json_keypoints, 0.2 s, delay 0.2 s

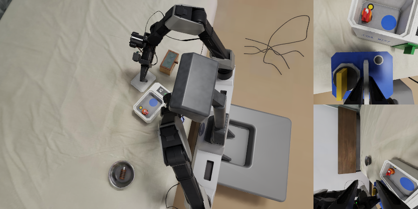R 371 -137 242, 0 93 -37, 1 -37 -93, 35. L 176 4 113, -1 0 -100, -18 -98 0, 8. Camera 207 206 1051, 7 -28 -96, -97 -26 0
{"right": {"points": [370.6, -248.6, 287.2, 370.9, -127.1, 267.7, 371.5, -147.6, 216.9]}, "left": {"points": [176.7, 4.1, 232.8, 173.1, -9.4, 112.8, 178.0, 18.0, 112.8]}}

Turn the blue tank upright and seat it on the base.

{"right": {"points": [370.7, -248.7, 287.1, 371.1, -127.1, 268.0, 371.7, -147.8, 216.6]}, "left": {"points": [176.4, 4.6, 294.0, 173.7, -4.4, 174.0, 177.2, 15.3, 174.1]}}
